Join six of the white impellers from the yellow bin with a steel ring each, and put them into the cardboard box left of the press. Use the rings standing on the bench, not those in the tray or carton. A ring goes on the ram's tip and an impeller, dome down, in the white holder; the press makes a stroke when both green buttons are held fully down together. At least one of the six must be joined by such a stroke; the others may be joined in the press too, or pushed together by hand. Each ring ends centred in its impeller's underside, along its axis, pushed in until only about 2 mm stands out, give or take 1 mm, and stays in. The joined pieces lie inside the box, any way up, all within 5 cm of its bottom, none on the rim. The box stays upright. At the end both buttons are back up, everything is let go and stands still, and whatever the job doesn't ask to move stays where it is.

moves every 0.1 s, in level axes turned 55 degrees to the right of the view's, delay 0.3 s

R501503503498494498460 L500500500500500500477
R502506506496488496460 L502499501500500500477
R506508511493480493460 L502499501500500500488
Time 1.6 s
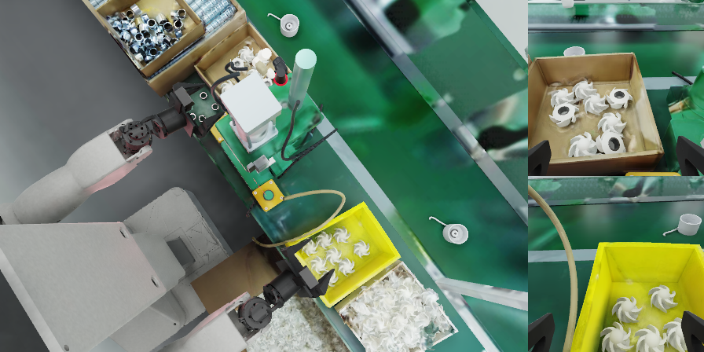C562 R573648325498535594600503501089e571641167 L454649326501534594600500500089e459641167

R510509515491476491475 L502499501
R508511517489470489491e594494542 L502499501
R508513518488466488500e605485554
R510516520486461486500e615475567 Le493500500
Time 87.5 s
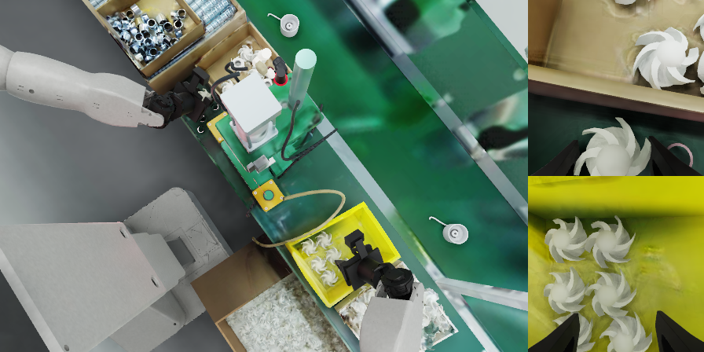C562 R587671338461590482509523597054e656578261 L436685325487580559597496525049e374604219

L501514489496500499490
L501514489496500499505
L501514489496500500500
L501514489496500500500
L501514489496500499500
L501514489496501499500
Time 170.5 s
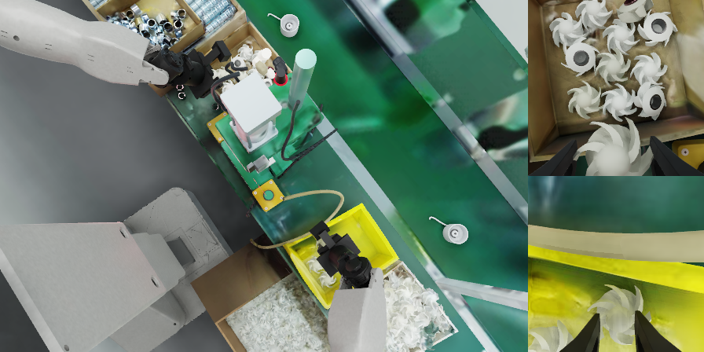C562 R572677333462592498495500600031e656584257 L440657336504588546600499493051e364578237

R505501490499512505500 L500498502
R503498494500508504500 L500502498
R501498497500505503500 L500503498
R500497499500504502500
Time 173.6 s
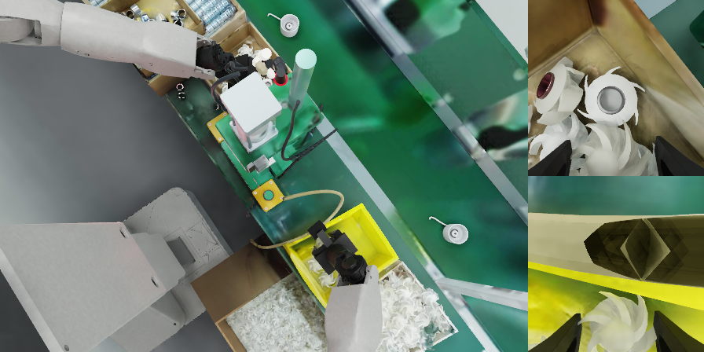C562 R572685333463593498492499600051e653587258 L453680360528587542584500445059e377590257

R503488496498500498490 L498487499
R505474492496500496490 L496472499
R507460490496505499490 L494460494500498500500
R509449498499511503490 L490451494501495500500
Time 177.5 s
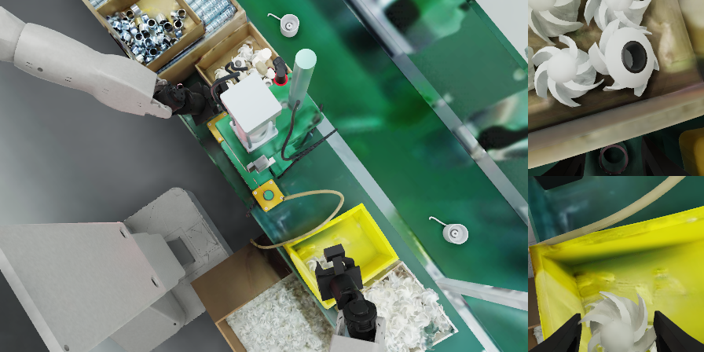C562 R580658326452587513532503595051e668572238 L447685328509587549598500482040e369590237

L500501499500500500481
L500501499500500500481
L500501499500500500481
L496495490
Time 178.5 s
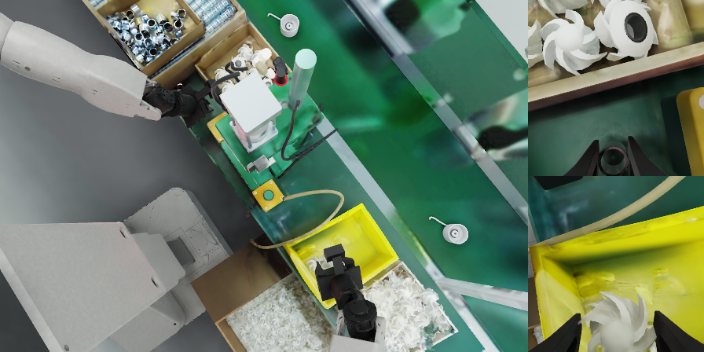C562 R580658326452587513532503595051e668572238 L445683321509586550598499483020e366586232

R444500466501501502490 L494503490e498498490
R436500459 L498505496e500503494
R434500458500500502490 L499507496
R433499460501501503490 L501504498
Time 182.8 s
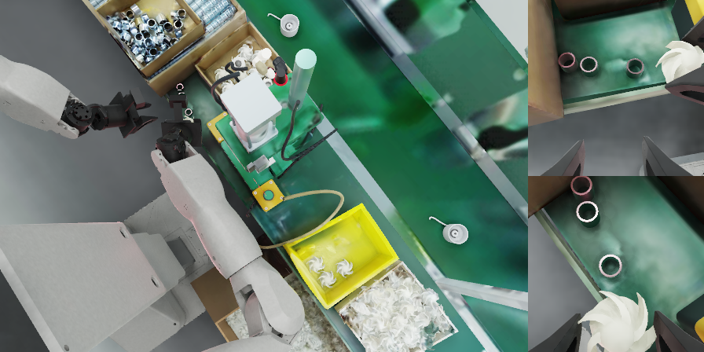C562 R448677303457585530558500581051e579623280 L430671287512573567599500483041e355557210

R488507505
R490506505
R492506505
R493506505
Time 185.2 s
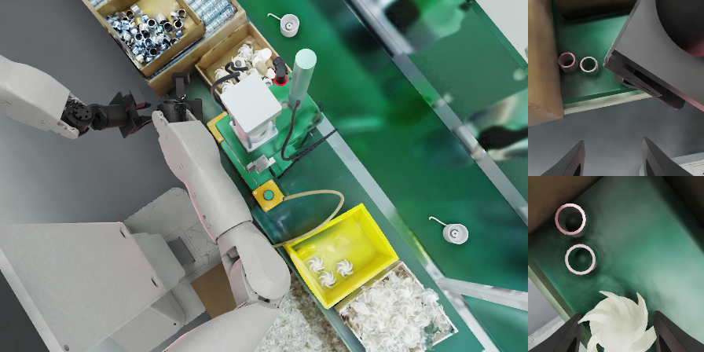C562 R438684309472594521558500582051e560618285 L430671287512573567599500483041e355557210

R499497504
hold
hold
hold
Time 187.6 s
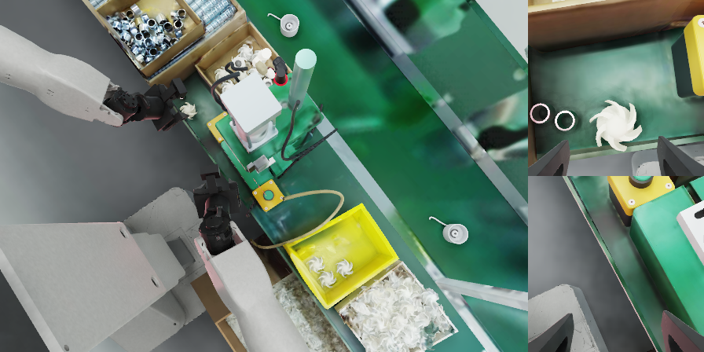C562 R501658297447581525544501590062e637600270 L438672305505584553599500490062e359572221

R518498504
hold
R496498498
R498498498
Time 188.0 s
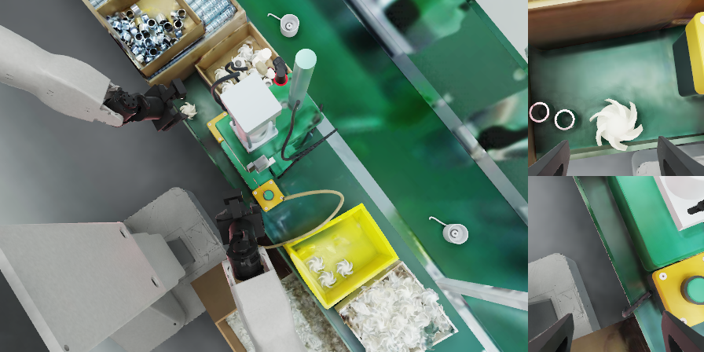C562 R521657299451585520539500592062e650589262 L438672305505584553600500490062e359572221

R499499499
hold
hold
hold
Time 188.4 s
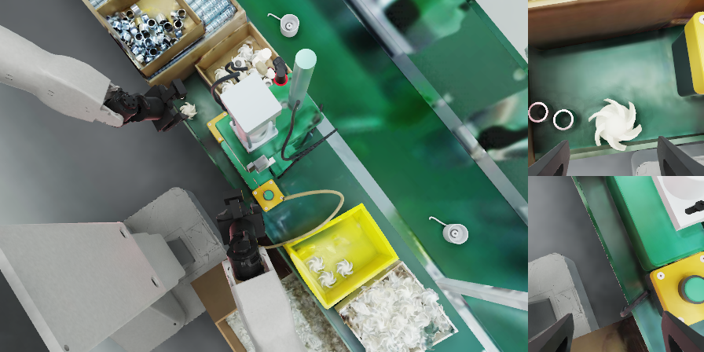C562 R521657299451585520538500592062e650588262 L438672305506584553600500490062e359573221

R512500503499498499492 L501510505502499502500
R524500505498496498492 L502520510505499504500
R546499514498495497500 L505526508505500504500
R561498521497493496500 L506525504503500502500
R570499527497492495500e527470472 L503518503
R570498532497492495500e522477472 L501513503
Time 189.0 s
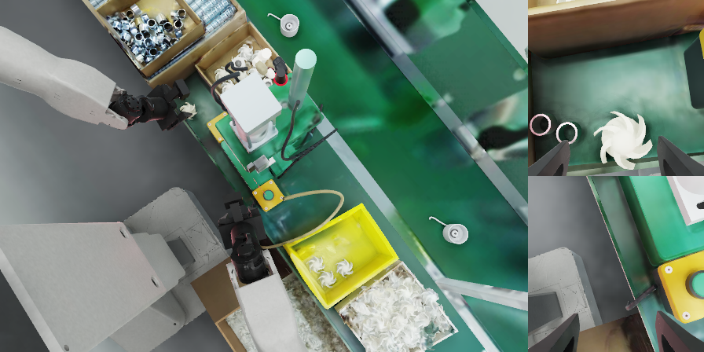C562 R524656297450585514532504595054e653585261 L438677308502582558599504491062e361577222

R568505531495491495500 L500508502
R567512528493489495500 L499507500
R562508537496489495500 L499504500500500500460
R558503543497489496500e499500503 L500501500500501500460
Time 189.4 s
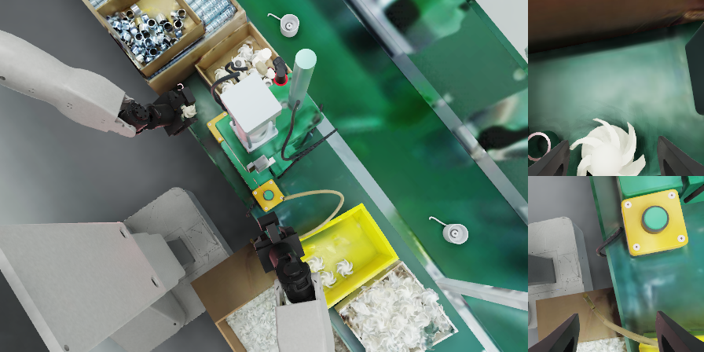C562 R549655306453588501518509598054e662574253 L440684309501581559599505491062e363583224

R554505536496489496500e496507504 L500500500500500500460
R552513527494489496500 L500500499500500500460
R538525512494493496500 L500500499500500500460
R521523510497496498500
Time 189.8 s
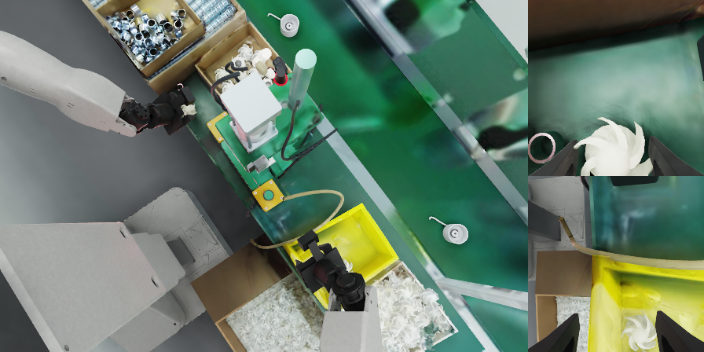C562 R572657319459590487501515599054e663569252 L438685310500580559599506492050e363584224

R505520505e493516503
R499520503e493518502
R498521497
R499521492
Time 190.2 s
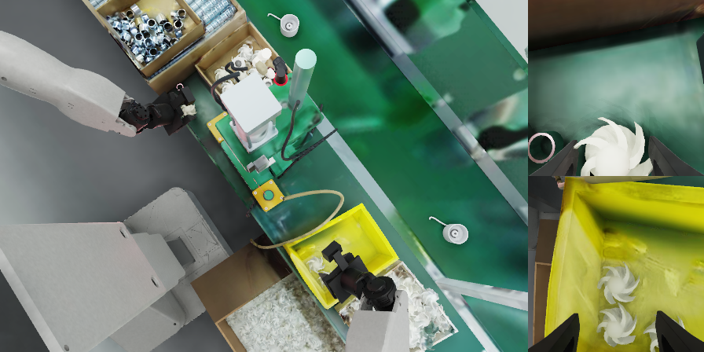C562 R585664325464591478493521597054e661572254 L438685309500580559599506492050e363584224

R499512497
R499508501
R500504502
R501503501
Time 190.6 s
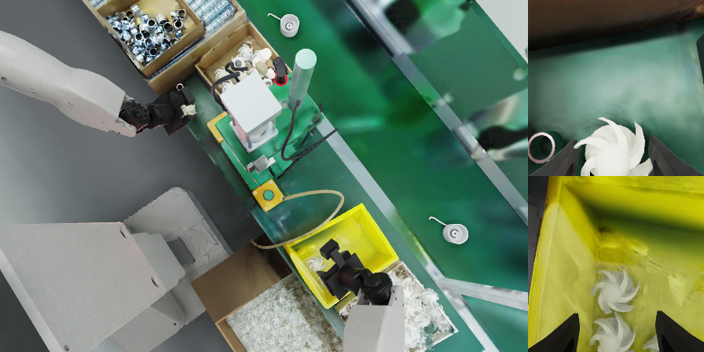C562 R584670323464590475492523597054e660577255 L438685309500580559599506492050e363584224

R502502501
R501501501
R501501502
R502502501
R502501501
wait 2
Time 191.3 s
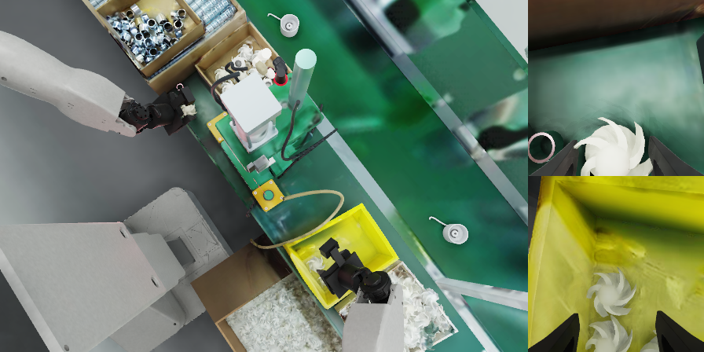C562 R584671324464590476492523597054e659577256 L438685309500580559599506492050e363584224

L498500501493500495490
L497500502486500490490
L498504499488500493490
L495509498496500500490
L499513494498500501490
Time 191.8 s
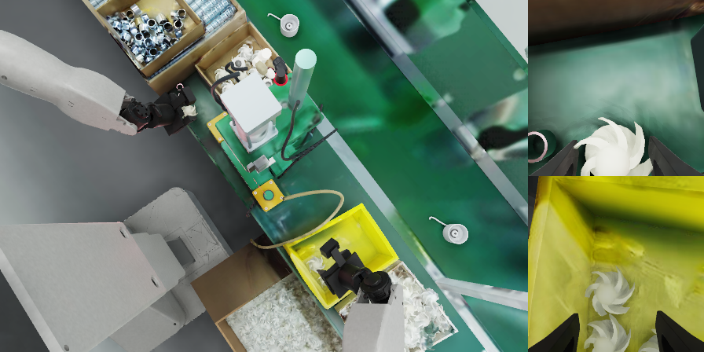C562 R584671324464590476492522597054e659577256 L440685309505584554600500491050e363583224

L502515492497500500490
L500517490496500500490
L499519488495500500490
L500500500500500500490
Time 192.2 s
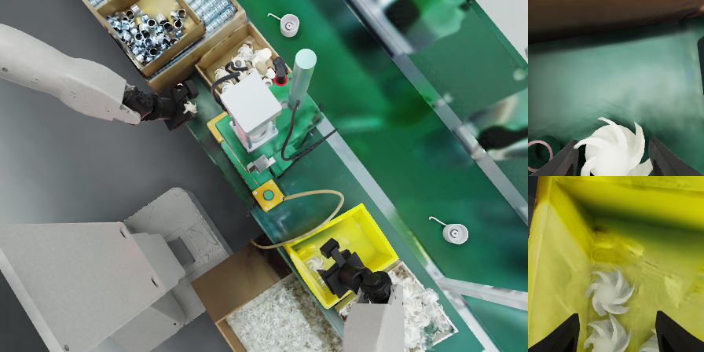C562 R584671324464590476492522597054e659577256 L438686310507586550600497491050e363582225

L500500500500500500490
L500498502
L499498501
R496510496 L499485504
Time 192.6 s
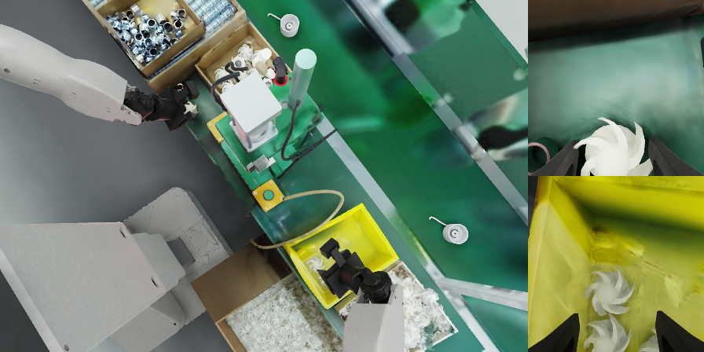C562 R584671324464590476492522597054e659578256 L438687310507586550600497491050e363582225

R493520493 L499471507
R492525490 L499455517499499501490
R492524488 L498442533500498502490
R496518493 L502444550
R498513496e497511497 L505455556501500501490
R499509498e498510496 L503469548
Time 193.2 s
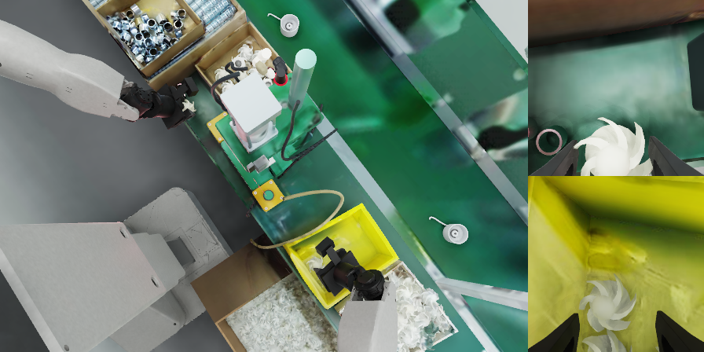C562 R583678323464591477493522597054e658580256 L438677311506588546600498492050e362579225

R498508495 L507475539
R498506494499500500460 L504483526
R498503497500500500460 L502487518500499500490e505508508
R499504499501500500461 L500492512e504506505
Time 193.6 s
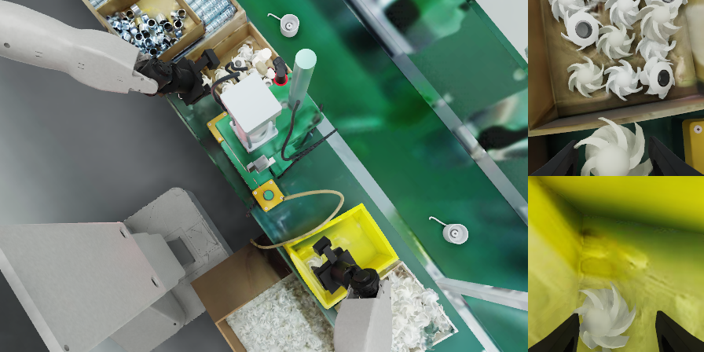C562 R582682322464591478493521597054e657583255 L439661330504588547600499493050e363578232

R501507498501500499466 L500496507
R501507497500500499466 L501499503
R501507498500500499466 L501498503
R496503508 L500498502
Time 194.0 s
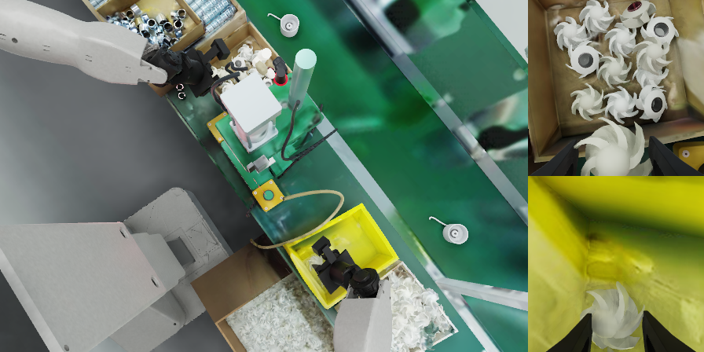C562 R581681322464590476492522597035e657583255 L439656336504588548600499494050e364580235

R491500519 L501498502
R489500523 L500498502
R489500522 L500498502
R494501514 L500499502
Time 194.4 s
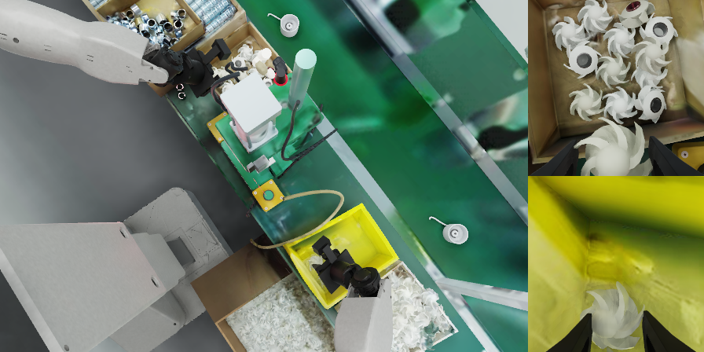C562 R581681323464590475492524597035e656584257 L440656337504588547600499493050e364581236

R497501510
R499501506501501500518
R500501504501501500518
R500501502501500500517
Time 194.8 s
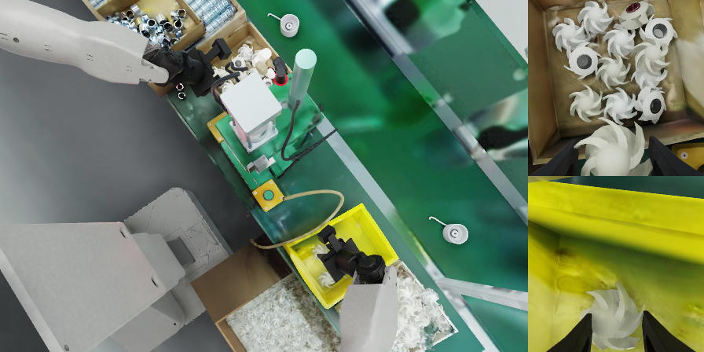C562 R577681329464590476491523597035e652586261 L440656337504588547600499493050e365581236

hold
R500500498
R500500498
hold
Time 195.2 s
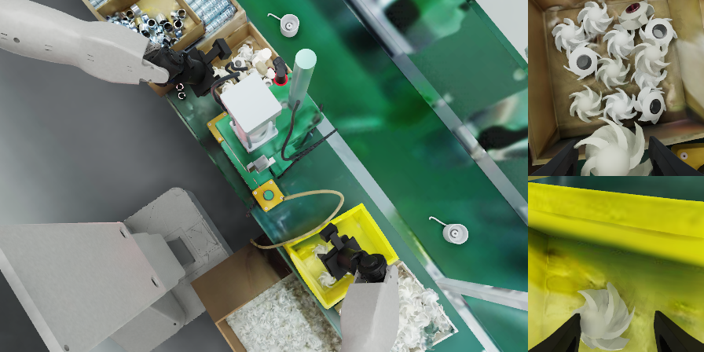C562 R577681331464590478492521597051e652586262 L440656337504588547600499493050e365581236

R501491498501499500500
R503482498
R505481498506495501511
R511485501511492501511
R511488502513492501506
R509489500511493501500
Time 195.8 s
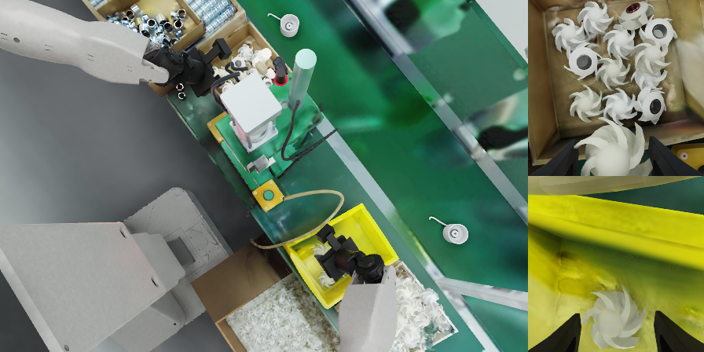C562 R577679329464591477490520597054e653585260 L440656337504588547600499493050e365581236

R506491500508494501500 Le499495503
R504493500506496501500 Le499494503
R502494502505497501500 L499497502
R501494501503498501500 L499496503
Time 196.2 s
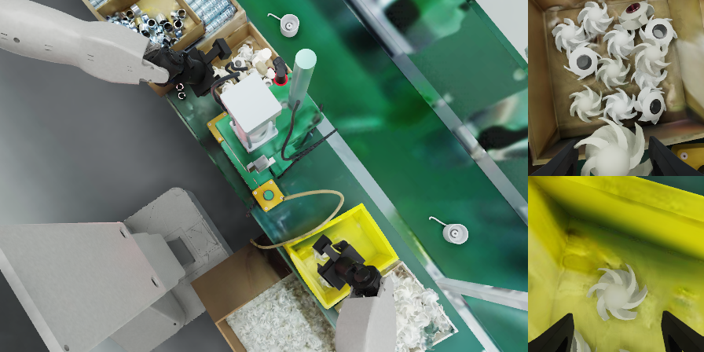C562 R581676328466593487479506598062e658581256 L440656337504588547600499493050e365581236

R501495502
R500496502 L500502498
R499496503
R499496503
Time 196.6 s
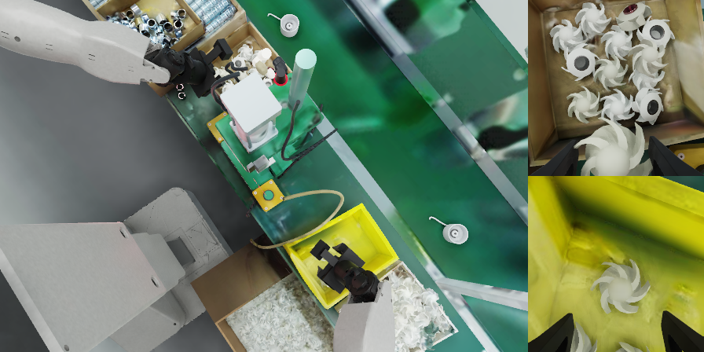C562 R582675328465593490475501597062e659580254 L440656337504588547600499493050e365580237

R499496503
R499497502
R500498502
hold
